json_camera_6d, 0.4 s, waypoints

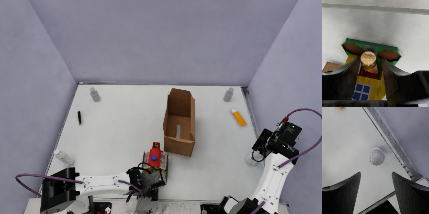R 453 194 826, 35 9 93, 80 49 -35, 60. L -41 357 902, 21 47 86, -98 6 21, 44. Camera 980, -1 -56 -83
{"right": {"position": [0.453, 0.194, 0.826], "rotation": [0.492, -0.864, -0.104, 0.796, 0.495, -0.348], "gripper": 0.060}, "left": {"position": [-0.041, 0.357, 0.902], "rotation": [-0.047, 0.882, -0.468, -0.976, 0.060, 0.212], "gripper": 0.044}}

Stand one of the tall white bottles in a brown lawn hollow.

{"right": {"position": [0.469, 0.197, 0.864], "rotation": [0.493, -0.864, -0.103, 0.795, 0.496, -0.349], "gripper": 0.060}, "left": {"position": [-0.067, 0.306, 0.813], "rotation": [0.019, 0.881, -0.473, -0.973, 0.126, 0.196], "gripper": 0.044}}
